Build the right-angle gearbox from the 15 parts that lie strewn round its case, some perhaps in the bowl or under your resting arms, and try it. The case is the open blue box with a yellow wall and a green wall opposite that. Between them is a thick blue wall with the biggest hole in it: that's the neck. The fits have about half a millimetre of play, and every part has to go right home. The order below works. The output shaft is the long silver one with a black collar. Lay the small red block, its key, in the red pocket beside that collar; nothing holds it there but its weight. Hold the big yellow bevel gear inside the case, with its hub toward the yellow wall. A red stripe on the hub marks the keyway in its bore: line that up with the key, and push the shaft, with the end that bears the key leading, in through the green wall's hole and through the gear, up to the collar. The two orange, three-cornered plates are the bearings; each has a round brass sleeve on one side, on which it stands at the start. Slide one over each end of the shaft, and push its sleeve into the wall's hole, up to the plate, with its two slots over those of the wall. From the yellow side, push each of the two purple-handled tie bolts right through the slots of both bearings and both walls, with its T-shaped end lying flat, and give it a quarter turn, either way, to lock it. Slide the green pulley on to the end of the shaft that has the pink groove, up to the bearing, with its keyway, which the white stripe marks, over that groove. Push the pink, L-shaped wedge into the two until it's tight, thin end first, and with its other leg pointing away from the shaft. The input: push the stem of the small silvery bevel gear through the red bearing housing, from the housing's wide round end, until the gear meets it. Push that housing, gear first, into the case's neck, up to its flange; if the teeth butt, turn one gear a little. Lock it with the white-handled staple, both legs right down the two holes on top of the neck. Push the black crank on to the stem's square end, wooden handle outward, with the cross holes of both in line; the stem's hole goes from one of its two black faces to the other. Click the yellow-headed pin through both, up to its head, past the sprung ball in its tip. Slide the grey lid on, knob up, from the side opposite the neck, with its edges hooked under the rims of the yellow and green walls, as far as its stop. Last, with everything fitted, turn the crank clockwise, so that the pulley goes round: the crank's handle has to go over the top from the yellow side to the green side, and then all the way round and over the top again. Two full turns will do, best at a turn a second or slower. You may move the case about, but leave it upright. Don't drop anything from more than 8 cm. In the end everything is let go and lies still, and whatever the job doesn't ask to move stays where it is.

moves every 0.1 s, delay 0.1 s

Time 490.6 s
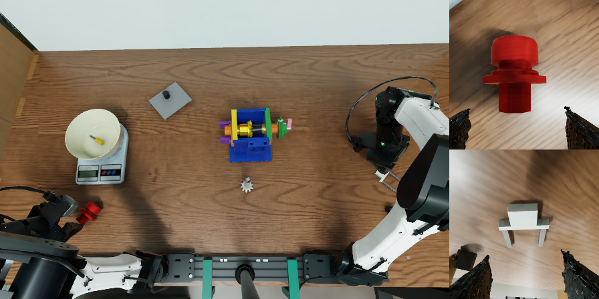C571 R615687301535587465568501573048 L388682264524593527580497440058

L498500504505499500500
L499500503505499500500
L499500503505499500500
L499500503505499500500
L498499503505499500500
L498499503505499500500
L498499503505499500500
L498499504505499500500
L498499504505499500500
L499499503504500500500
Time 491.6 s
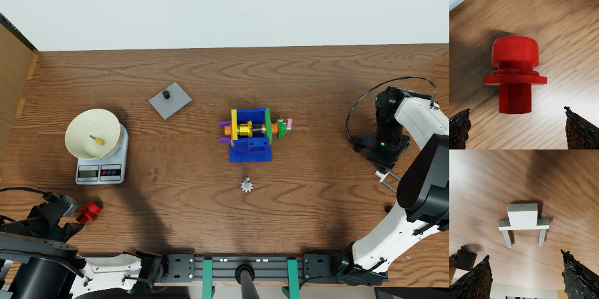C571 R615687301535587465568501573048 L388682264524593528580497440058

L499500503504500500500
L499500502504499500500
L499500502504499500500
L499500502503499500500
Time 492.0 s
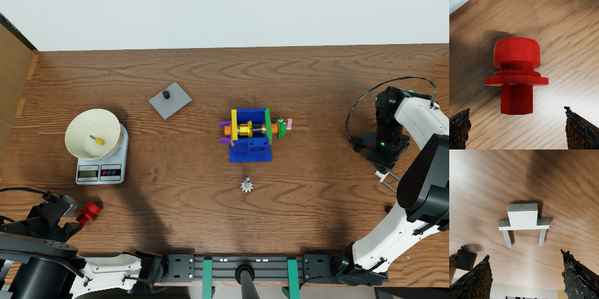C571 R615687301535587465568501573048 L388682264524593529580498440058

L499499503503500500500
L500499502
L499500502503500500500
L499500503503500500500
L499500503503499500500
L499500503503499500500
L499500502503499500500
L500499502
L500499502
L500506503502499500505
L499513503501498500505
L502517504
L504518504500498499500
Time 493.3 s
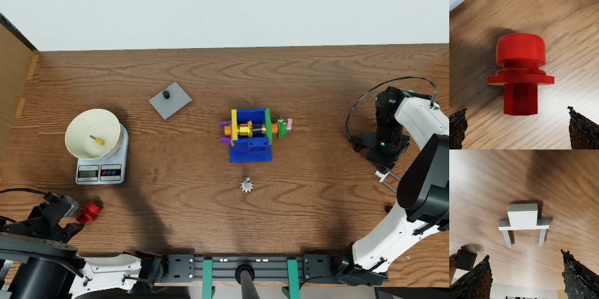C571 R615687301535587465568501573048 L387684265522593529580500440062

L504516504
L504513504499498499500
L505511504499499498496
L504510504
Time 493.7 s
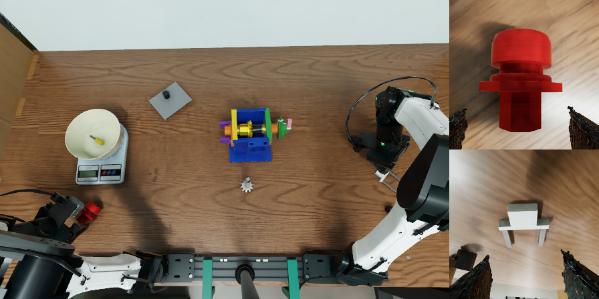C571 R615687301535587465568501573048 L388689265522593529581499442061

L504510504
L504511504
L504508503
L503506503500499499495
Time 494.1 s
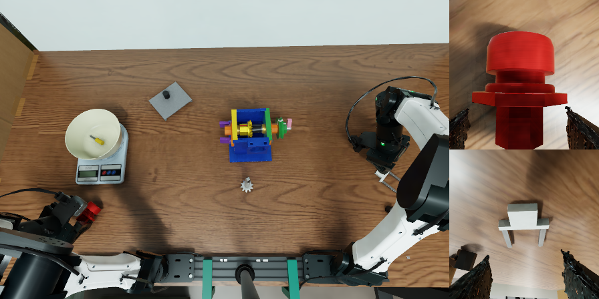C571 R615687301535587465568501573048 L388692266522593529581499442059

L502504503500499500495
L502504502
L503503502
L502502502
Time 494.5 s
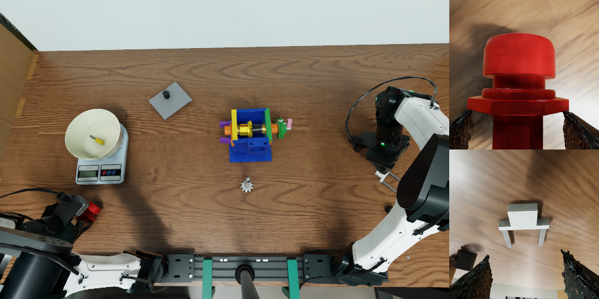C571 R615687301535587465568501573048 L388693266522593529581499442055

L501501502
L501501502
L501501502
L501501502
L501501502
L501501502
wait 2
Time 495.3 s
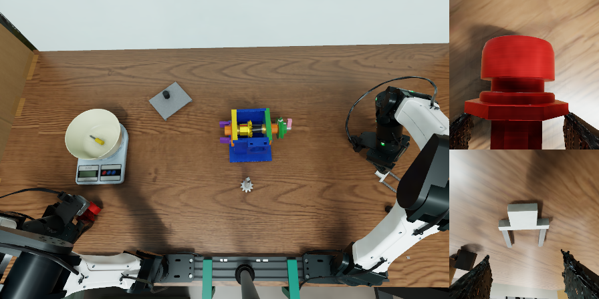C571 R615687301535587465568501573048 L389693267522593529582499442055

hold
hold
L498500499501500498500
L497499497502501497500
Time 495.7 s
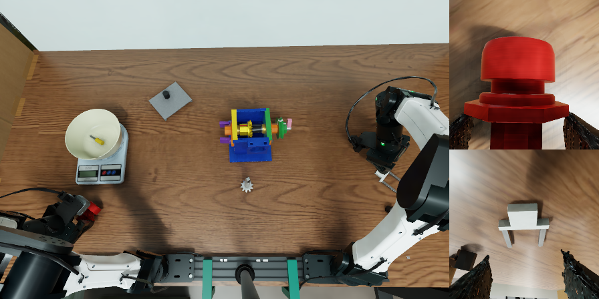C571 R615687301535587465568501573048 L389693267522593529582498442055

L495499498
L494496499
L492494501503500501500
L492494501503500501500
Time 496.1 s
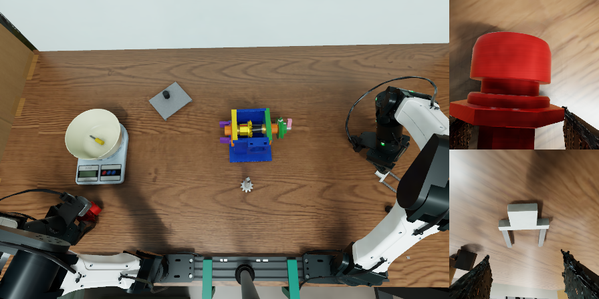C571 R615687301535587465568501573048 L390695266525593528581496442055

L491494501503500502500
L491494501503500502500
L492494502
L492494502
L492494502
L492494502
L492494502
L492494501
L494496501
L498498500
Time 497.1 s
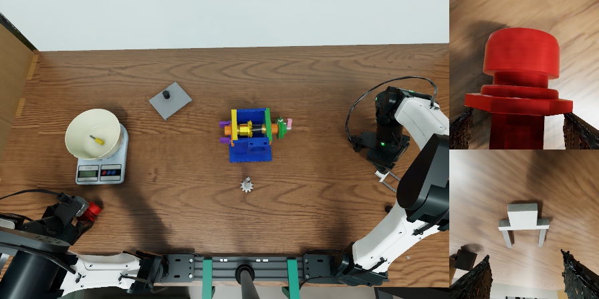C571 R615687301535587465568501573048 L388693266523593530581498442055

hold
hold
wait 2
L499499500500500499460
L499499500500500500460
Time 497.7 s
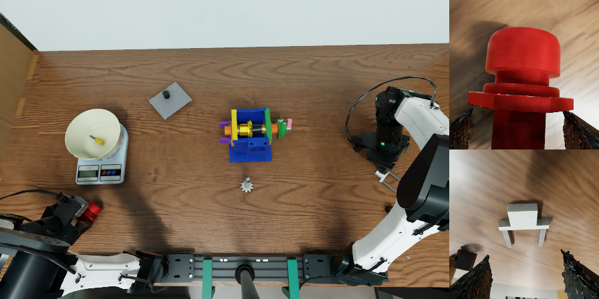C571 R615687301535587465568501573048 L388693266524592530581498441044

L499500500500500500468
L500500500500500500473
L500500500500500500473
L499500500500500500473
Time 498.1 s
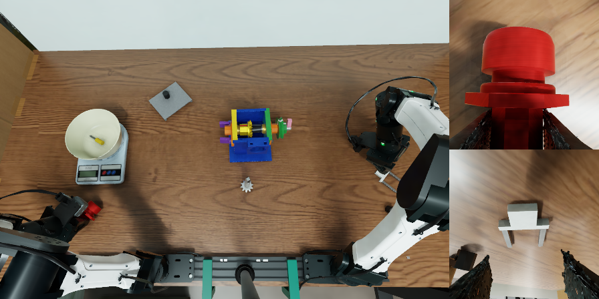C571 R615687301535587465568501573048 L388693266524592530581498441028

L499500500
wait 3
L499494500
L500487500
L505474504499503502490
L509463509498507505490
L522458519496516513490
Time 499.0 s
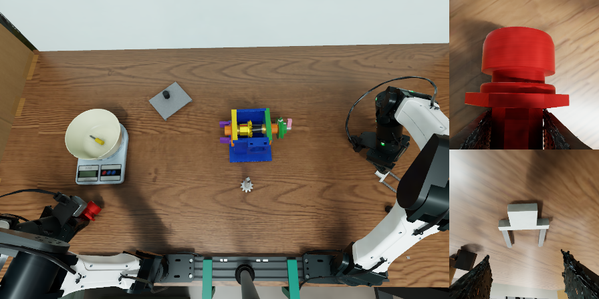C571 R615687301535587465568501573048 L390689266528592528580494441028

L534460529494524519490
L548467530492529520490
L557477523489528519490
L560483517488527521490
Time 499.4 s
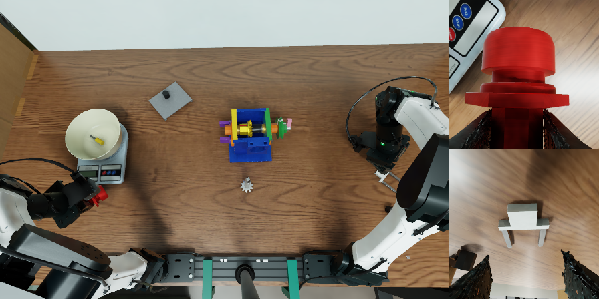C571 R615687301535587465568501573048 L402675278516597519559506420028

L558484515489525523490
L556484513491524526490
L553485511493522527490
L551485509496521529490
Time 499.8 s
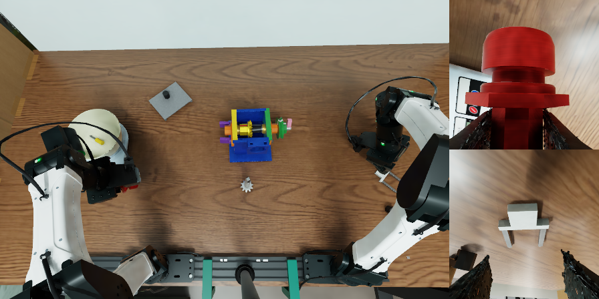C571 R615687301535587465568501573048 L428667288497600508517509402028

L548484510499520530490
L546480513504520530490
L545475518508520530490
L547475520511520529490
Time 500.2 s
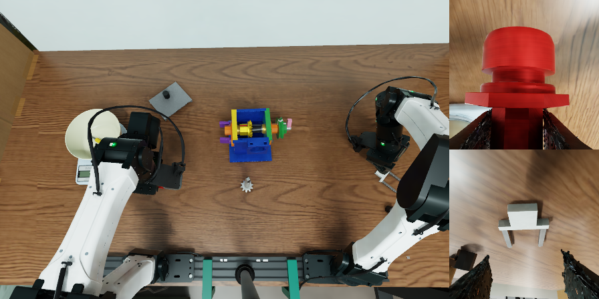C571 R615687301535587465568501573048 L450663291475596510481505402028

L549476519513520529490
L550475518516521527490
L552474518519522524490
L555473515520523522490
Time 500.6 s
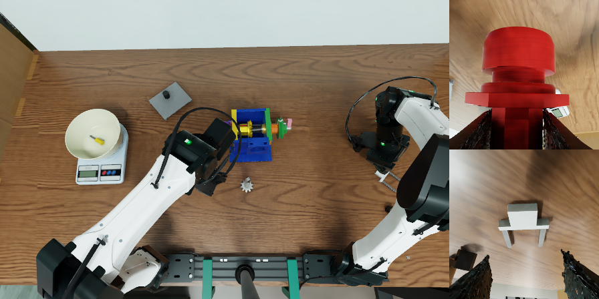C571 R615687301535587465568501573048 L471659294458587526451502413028

L557473512521524521490
L559474508521524518490
L560474506522525517490
L561476502522526515490
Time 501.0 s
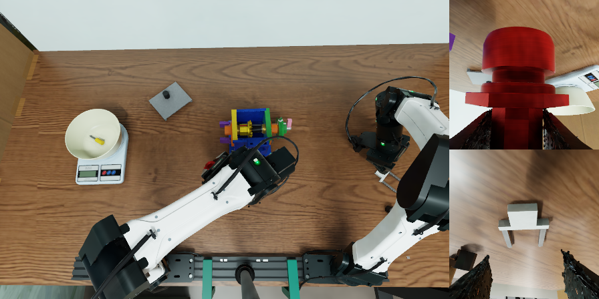C571 R615687301535587465568501573048 L490655293454576546429500429028

L562478498522527513490
L546489499519521510490
L532499501517516507490
L516503505513509505490
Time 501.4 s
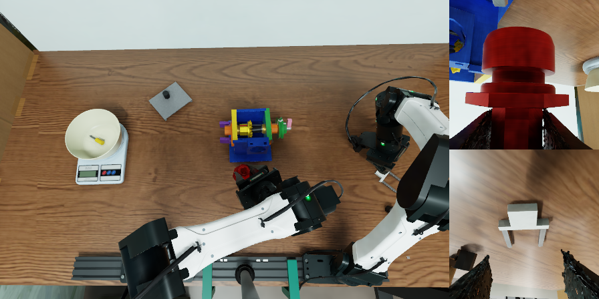C571 R615687301535587465568501573048 L510654290462563567413500451028

L505505505510506505490
L499504504508504506490
L498502503508504505490
L498498503508503504490
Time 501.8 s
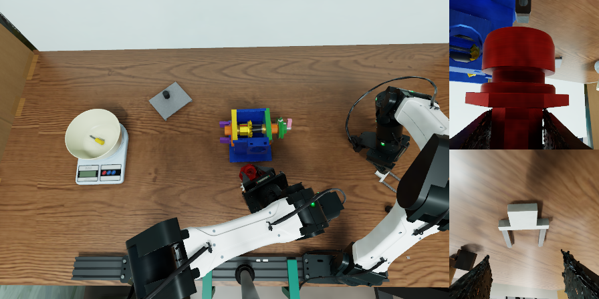C571 R615687301535587465568501573048 L511656291463561570412501453028

L498497502507503504490
L499496503507503504490
L500496503507503503490
L500496503507503503490
L500496503507503504490
L500496503507503504490
L500496503507503503490
L500495503508503503490
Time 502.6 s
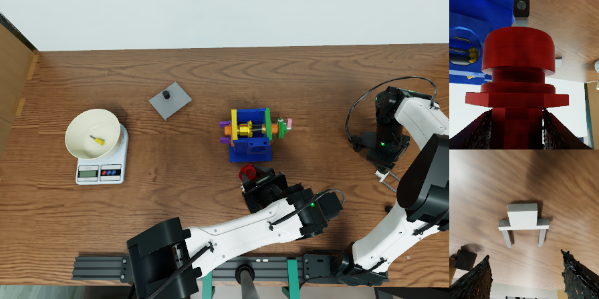C571 R615687301535587465568501573048 L511657291463561570412500453028

L500495503508503503490
L500498502510503504490
L499501502511502505490
L499503502512502506490
L499502502512502505490
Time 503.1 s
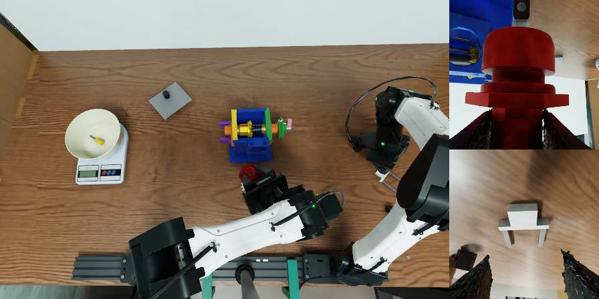C571 R615687301535587465568501573048 L511658291462558572412499453028

L498498502511502504490
L499496502510502503490
L499495503509502503490
L498495502509503503490
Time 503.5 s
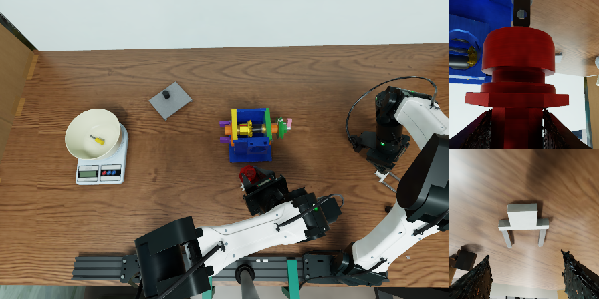C571 R615687301535587465568501573048 L511659291461556573412500453028

L498495502508503503490
L498494502508503503490
L499494502508503503490
L499494502508503503490
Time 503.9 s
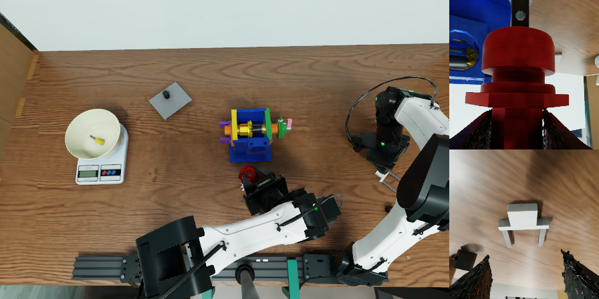C571 R615687301535587465568501573048 L511660291460556573412499453028

L499494502508503503490
L499496502508503503490
L499497502508503503490
L500499502507502502490
L500500502506502501490
L501501502506502501490
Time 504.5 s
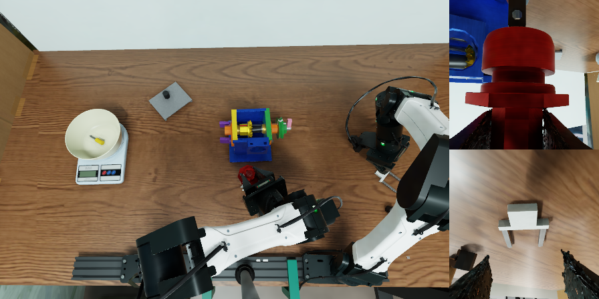C571 R615687301535587465568501573048 L511660291460554574412499453028

L500501502506502502490
L500502502506502502490
L500504502506502502490
L501505502506502502490
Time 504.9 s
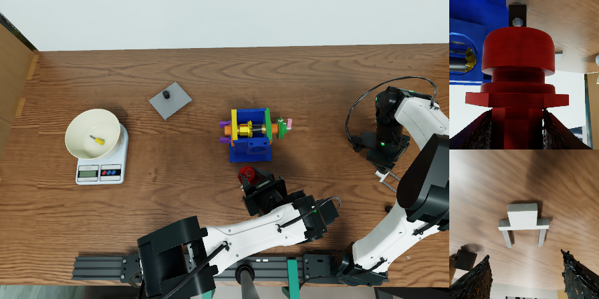C571 R615687301535587465568501573048 L511661291460554574412499453028

L501505502506502502490
L500503502505502501490
L500503502505502501490
L500504502505502502490
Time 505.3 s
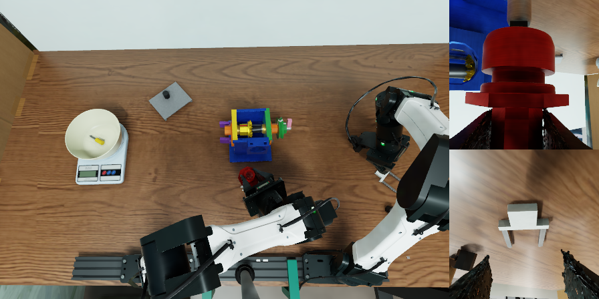C571 R615687301535587465568501573048 L511664291460554574412500453028

L499503502505502502490
L499504502505502502490
L499503502505502502490
L499505502505502502490
